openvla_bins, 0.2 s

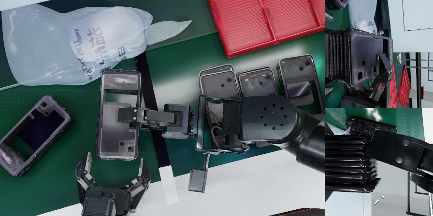R -72 18 925, -100 -8 2, 0 -17 -98, 66. L -86 90 934, 10 -86 50, 99 10 -3, 93. Camera 1039, 0 -17 -98

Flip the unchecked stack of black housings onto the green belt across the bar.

128 128 128 128 128 128 122 128 124 129 127 126 127 223
